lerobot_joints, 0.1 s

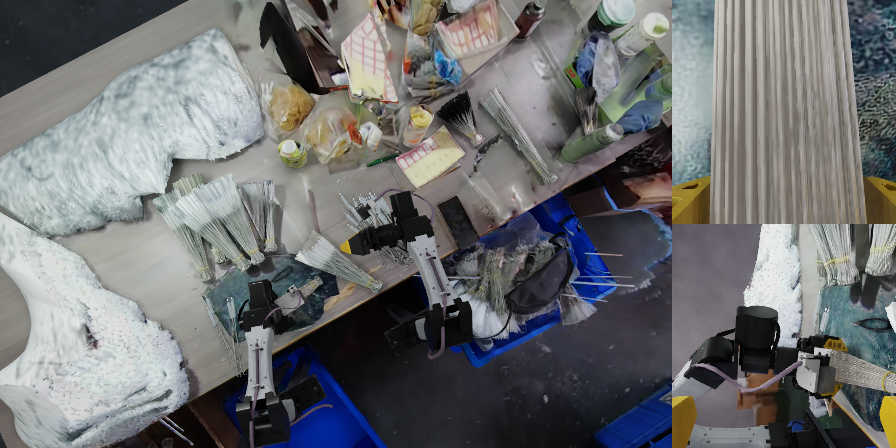R joints -16 95 69 -59 -77 -4, 330 -153 214, 28 94 -22, 8 -25 -97, 90. L joints -19 99 60 -52 9 64, 262 117 31, -6 -14 -99, -99 -13 8, 65. Camera 286 -95 1341, 10 -5 -99, -49 -87 0
{"right_j1.pos": -15.6, "right_j2.pos": 94.8, "right_j3.pos": 68.8, "right_j4.pos": -59.4, "right_j5.pos": -76.9, "right_j6.pos": -3.6, "right_grip.pos": 95, "left_j1.pos": -18.6, "left_j2.pos": 98.5, "left_j3.pos": 59.6, "left_j4.pos": -52.2, "left_j5.pos": 9.3, "left_j6.pos": 64.2, "left_grip.pos": 69}

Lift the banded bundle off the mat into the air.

{"right_j1.pos": -15.6, "right_j2.pos": 94.8, "right_j3.pos": 68.8, "right_j4.pos": -59.4, "right_j5.pos": -76.9, "right_j6.pos": -3.6, "right_grip.pos": 95, "left_j1.pos": -18.5, "left_j2.pos": 90.7, "left_j3.pos": 67.9, "left_j4.pos": -59.5, "left_j5.pos": 9.9, "left_j6.pos": 66.6, "left_grip.pos": 25}
